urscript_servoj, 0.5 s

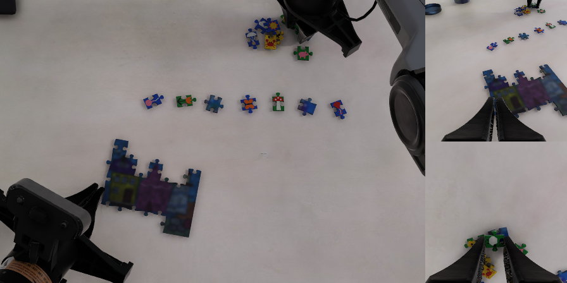R joints 16 136 -107 0 68 71, 440 -172 18, -2 0 -100, -82 -57 2, 18. L joints -71 106 -12 -43 -61 2, 208 79 42, 74 -40 -54, -48 -88 -1, 2. Camera 19 -10 831, 31 -6 -95, -1 -100 6
servoj([0.2765, 2.3721, -1.8590, 0.0001, 1.1853, 1.2349]) # right
rq_move(209) # right
servoj([-1.2364, 1.8431, -0.2142, -0.7526, -1.0626, 0.0379]) # left
rq_move(251) # left

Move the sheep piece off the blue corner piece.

servoj([0.2782, 2.3529, -1.8718, -0.0023, 1.2038, 1.2377]) # right
rq_move(222) # right
rq_move(252) # left
